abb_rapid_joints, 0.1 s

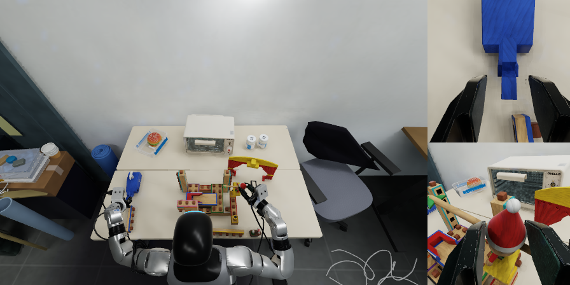R joints 0 -59 -39 -28 81 40 22, 288 -190 223, 80 59 -9, 58 -80 -15, 33. L joints -24 64 22 17 -24 60 -34, 314 389 59, 71 2 -71, 2 -100 0, 37. Camera -111 -44 1030, 63 -2 -78, -2 -100 1
T_ROB_R: MoveAbsJ [-0.1,-58.7,-38.8,-28.3,80.6,39.9,21.7], vmax, fine, tool0;
T_ROB_R: g_MoveTo 33.4;
T_ROB_L: MoveAbsJ [-24.0,63.9,22.0,16.5,-23.5,60.4,-34.0], vmax, fine, tool0;
T_ROB_L: g_MoveTo 36.8;

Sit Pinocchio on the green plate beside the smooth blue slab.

T_ROB_R: MoveAbsJ [-9.2,-60.5,-28.7,-37.1,93.3,42.8,1.6], vmax, fine, tool0;
T_ROB_R: g_MoveTo 18.5;
T_ROB_L: g_MoveTo 36.9;
